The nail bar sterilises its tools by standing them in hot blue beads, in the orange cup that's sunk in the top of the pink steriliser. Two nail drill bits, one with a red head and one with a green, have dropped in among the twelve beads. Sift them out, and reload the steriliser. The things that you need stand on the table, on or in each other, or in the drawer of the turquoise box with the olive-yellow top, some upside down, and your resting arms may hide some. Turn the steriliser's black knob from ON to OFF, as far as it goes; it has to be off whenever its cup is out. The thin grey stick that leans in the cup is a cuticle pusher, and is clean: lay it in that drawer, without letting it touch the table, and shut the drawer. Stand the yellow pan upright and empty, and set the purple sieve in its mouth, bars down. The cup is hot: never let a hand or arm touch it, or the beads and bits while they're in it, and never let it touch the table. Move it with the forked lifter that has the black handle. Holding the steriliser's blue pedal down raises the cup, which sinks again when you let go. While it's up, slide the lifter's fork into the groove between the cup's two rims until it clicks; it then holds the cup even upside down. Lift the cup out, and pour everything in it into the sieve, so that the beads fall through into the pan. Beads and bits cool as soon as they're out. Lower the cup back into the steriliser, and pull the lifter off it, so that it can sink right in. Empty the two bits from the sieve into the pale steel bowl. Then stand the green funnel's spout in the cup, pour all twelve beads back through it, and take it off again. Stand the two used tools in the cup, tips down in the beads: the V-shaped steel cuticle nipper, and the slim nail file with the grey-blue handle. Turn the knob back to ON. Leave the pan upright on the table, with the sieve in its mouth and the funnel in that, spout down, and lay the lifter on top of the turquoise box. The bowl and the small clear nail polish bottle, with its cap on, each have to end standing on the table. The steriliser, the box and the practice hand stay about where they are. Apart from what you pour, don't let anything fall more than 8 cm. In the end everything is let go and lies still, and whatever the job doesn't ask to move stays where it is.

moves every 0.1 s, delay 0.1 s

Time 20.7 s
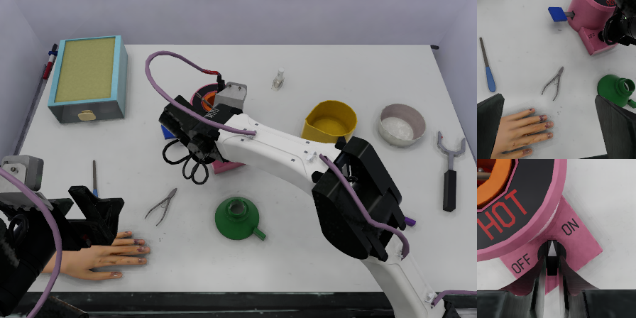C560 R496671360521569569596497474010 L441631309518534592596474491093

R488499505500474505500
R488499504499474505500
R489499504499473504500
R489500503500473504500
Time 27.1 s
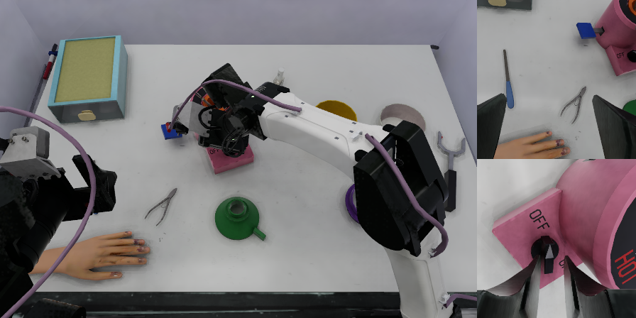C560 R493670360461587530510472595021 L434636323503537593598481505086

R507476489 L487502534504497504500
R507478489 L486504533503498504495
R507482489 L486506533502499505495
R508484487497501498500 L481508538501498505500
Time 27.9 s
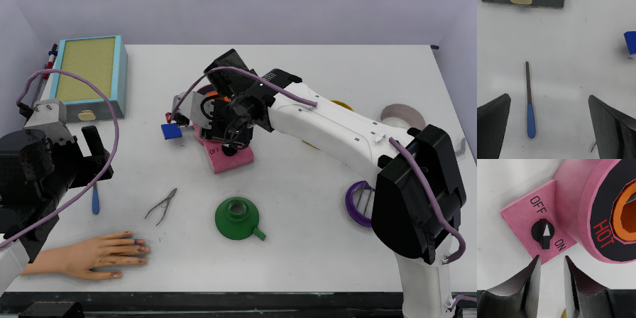C560 R495660358460586531510471595021 L424650341492549587599491514078

R503497491497502499500 L485494536504501504500
R503497492 L485494536504501504494
R503497492 L484494538504501503494
R502497493 L480499544502501503500
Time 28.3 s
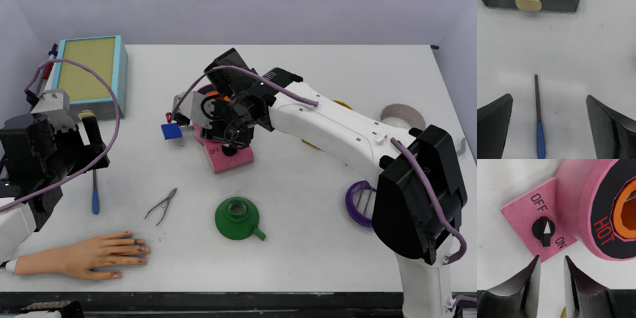C560 R495660358461587530510471595021 L419656350490553584599495515073

R501498494 L483498535502501502500
R501498496 L484496534502502503495
L485493534504503503495
L484493537504503503500
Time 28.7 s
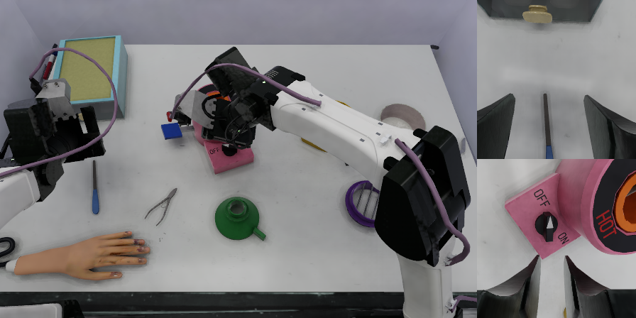C560 R496659357462587530511473595021 L414661359489558581599497516068

R499502499 L485496533503502502500
R499502500 L488494527503502502500
R499502500 L492489521504502502500
R499502500 L492488519505502502500
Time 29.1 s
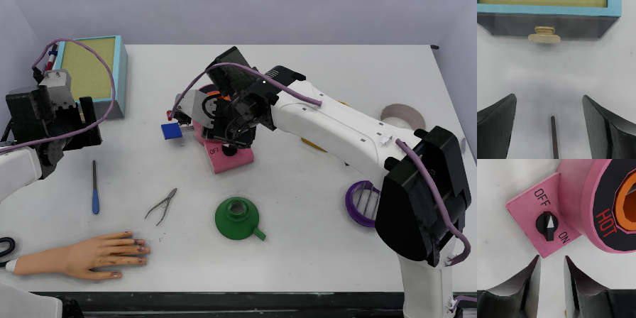C560 R496659356462587530512473595021 L411664366488559580599499515067

R499502500 L492489517504502501500
R499502500 L492490517504501501500
R499502500 L492491517504501501500
R499502500 L493491516504501501500
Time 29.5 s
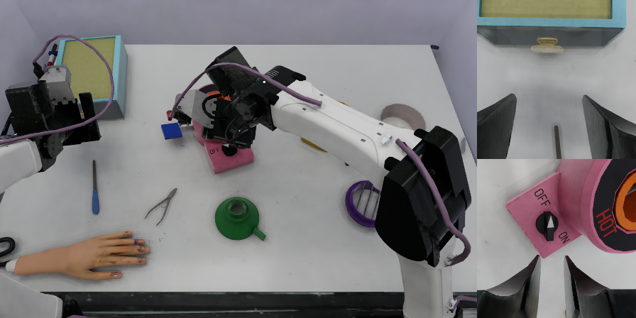C560 R496659356462587530512473595021 L409665369489560580599500514067

R499502500 L493491516504502501500
L492490516504501501500
R499502500 L493488514504501501500
L495487512504501501500
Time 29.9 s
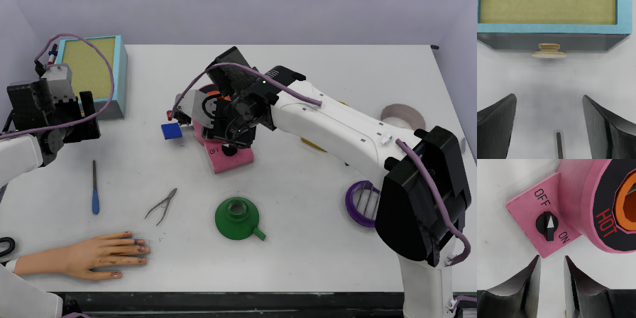C560 R496659356462587530512473595021 L408666371489560579599501514067

L496487509504501501500
L496488508504501500500
L496489507504501500500
L496489507504501500500
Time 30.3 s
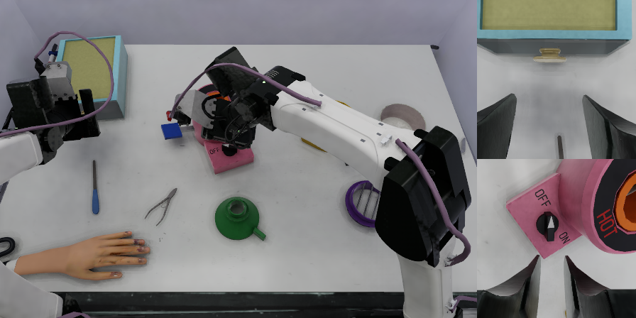C560 R496659356462587530512473596021 L408665372489560579599501513067

L497490507504501500500
L498492505503501500500
L500495504
L500497502
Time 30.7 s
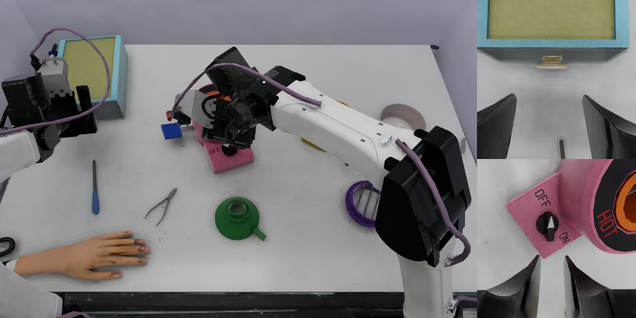C560 R496659356462587530512473596021 L407663374489558581599501513067

hold
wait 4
L499504502
L499508504
L499517510
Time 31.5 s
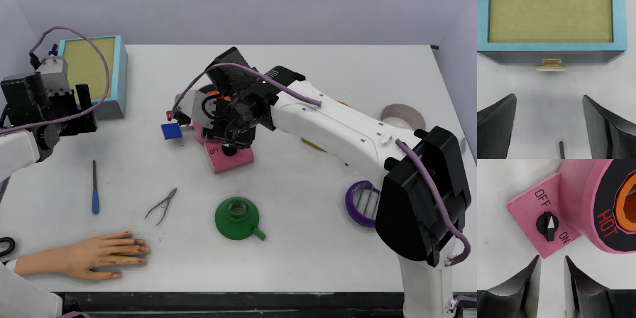C560 R496659356462587530512473596021 L407663374490557582599500512067

L498523514
L498522514
L499517514
L499510514
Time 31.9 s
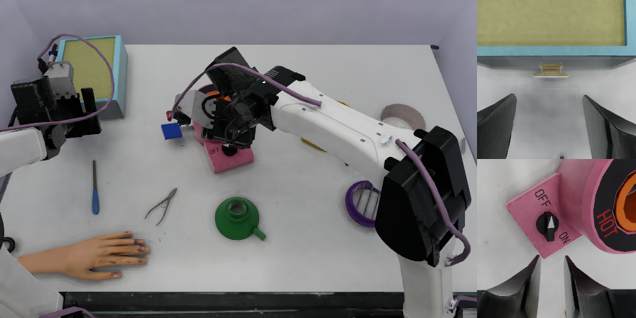C560 R496659356462587530512473596021 L406670377490559580599500512067

L499507514
L499507512
L500508509
L501506505
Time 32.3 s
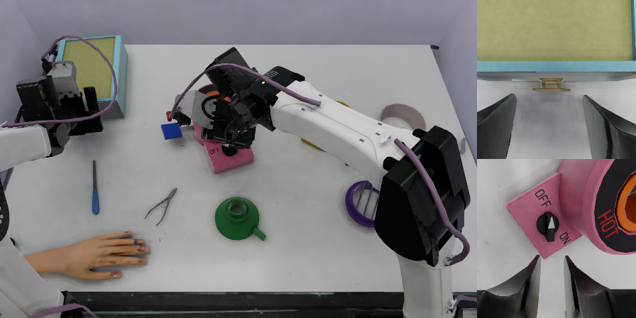C560 R496659356462588529512473596021 L406673381490557581599500512067

L501504506
L501504506
L500506508
L501506506
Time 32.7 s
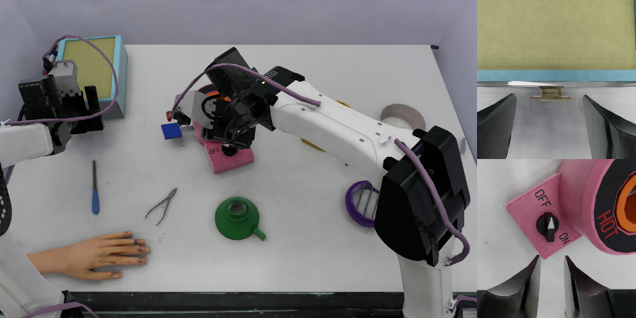C560 R496659356462587530512473596021 L405674383490557582599500512067

L501506503
L502504501
L502502500
L502502500
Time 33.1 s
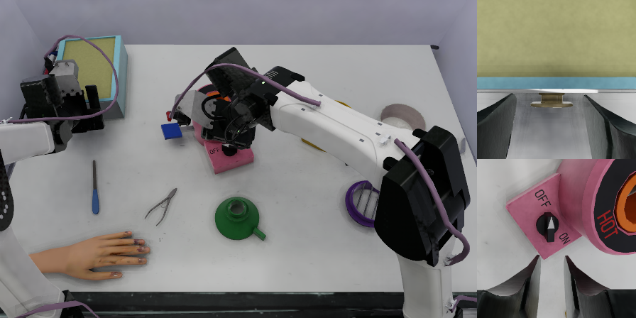C560 R496659356462587530512473596021 L405675384490557582599500512067

L502502500
L502502500
L502502500
L501502500
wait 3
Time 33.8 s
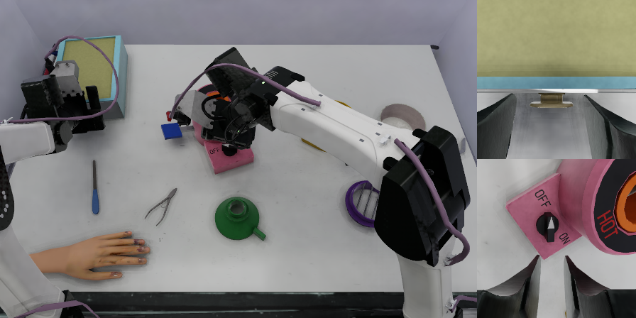C560 R496659356462587530512473596021 L405675384490557581599500512067

hold
L500500500500499500460
L500500500500499500460
L500500500500499500460
L499500500500499500462
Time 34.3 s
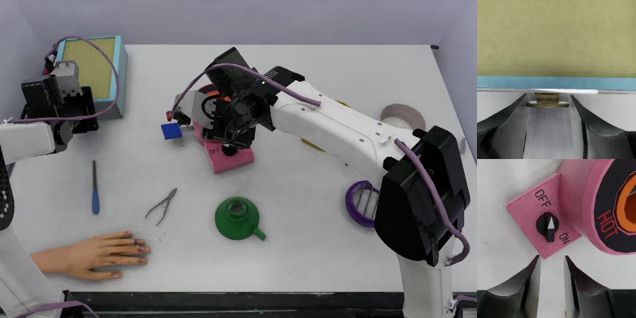C560 R496659356462587530512473596021 L405675384490557581599500512039

L499499500500499500461
L500500500500499500461
L500500500
L499500500
L500500495
L500500491
L502500479
L503501467
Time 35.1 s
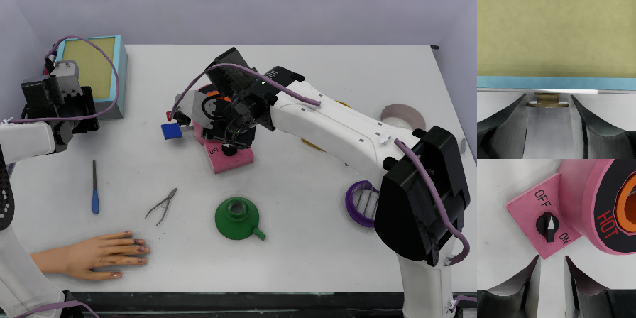C560 R496659356462587530512473596021 L405675384489557582599500513039

L505501454
L506502449
L507501449
L507501449
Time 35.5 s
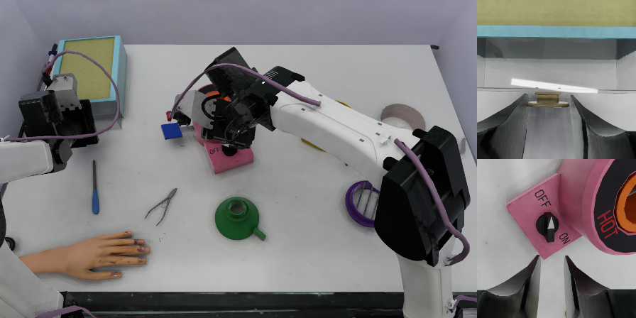C560 R496659356462587530512473596021 L407675373488556582599500514039

L507501450
L507501450
L507501451
L506501454
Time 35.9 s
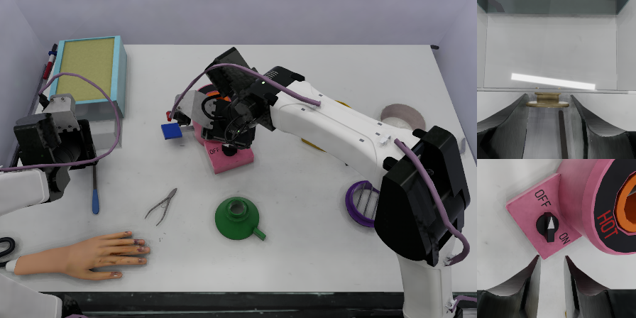C560 R496659356462587530512473596021 L409675359488557581599500514039

L503501465
L502501470
L502501473
L502501473
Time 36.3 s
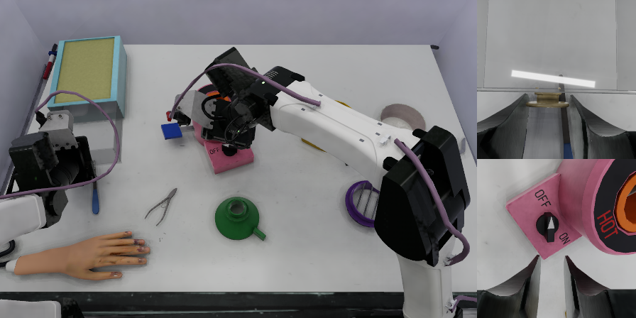C560 R496659356462587530512473596021 L410675350488557581599500515039

L502501476
L501501480
L500501485
L500501485
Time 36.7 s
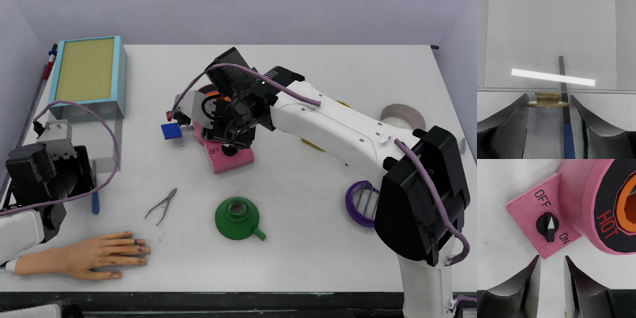C560 R496659356462587530512473596021 L411675344488557581599500515039

L501501485
L501501484
L501501484
L500501486
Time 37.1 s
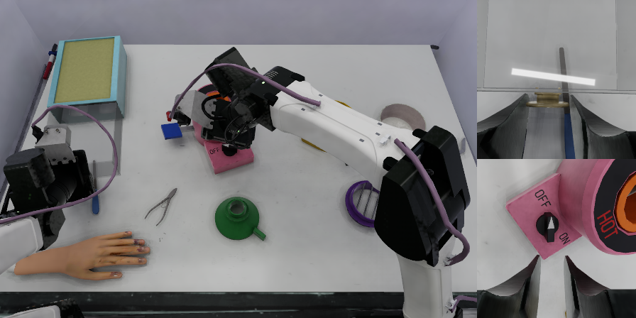C560 R496659356462587530512473596021 L411675342488557581599500515039

L500502489
L500502492
L500502493
L500502493
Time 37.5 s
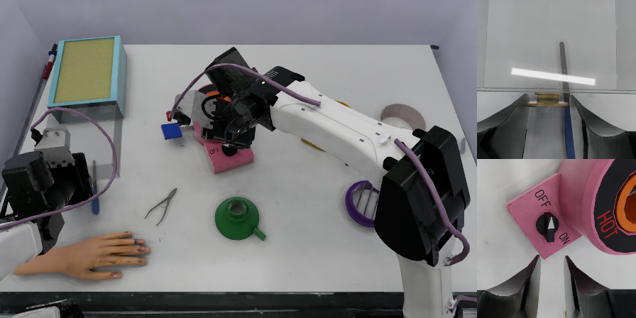C560 R496659356462587530512473596021 L411675340488557581599500514039

L500502493
L500501495
L500501497
hold
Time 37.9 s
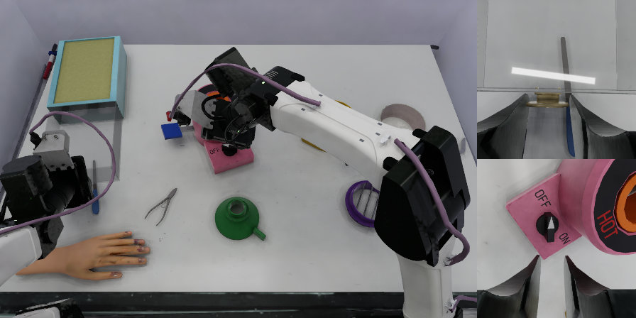C560 R496659356462587530512473596021 L411675339488557581599500514039

hold
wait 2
L501500501500501501521
L501500501500501501521
L501500500500501501521
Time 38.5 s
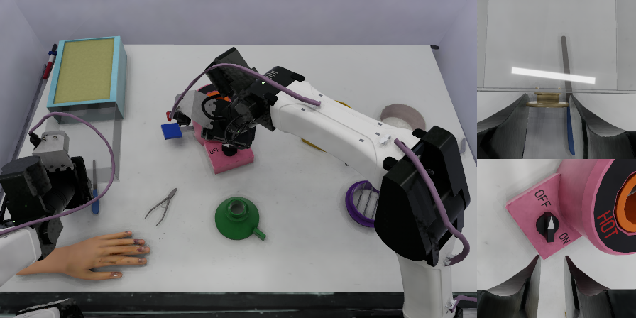C560 R496659356462587530512473596021 L411675339488557582599501514048

hold
L502502499
L502502499
L502503499
L502496495
L502490492
L501471493
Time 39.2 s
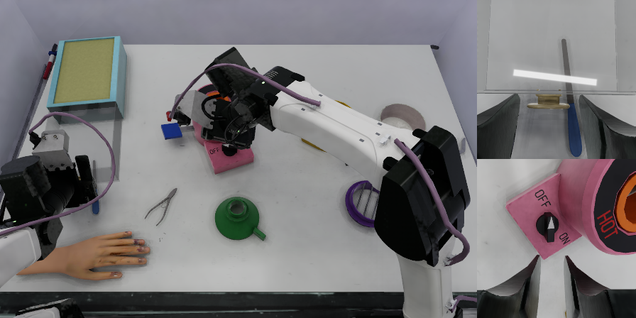C560 R496659356462587530512473596021 L411674339488556582599502513059

L501457496
L500447511496500499500
L498443524496500499500
L498458525494500498500
